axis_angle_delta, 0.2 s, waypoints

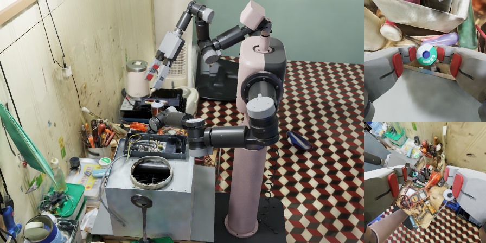R 514 -136 396, 43 38 -82, 51 -85 -13, 106. L 548 47 31, 29 -40 -87, -95 -21 -22, 49. Camera 123 1552 1344, 12 -82 -56, -99 -14 0

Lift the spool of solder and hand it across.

right position: 0.0 0.0 0.0
left position: 0.1 0.0 1.3; rotation: -0.06 -1.00 0.06 0.8; gripper: 4.9
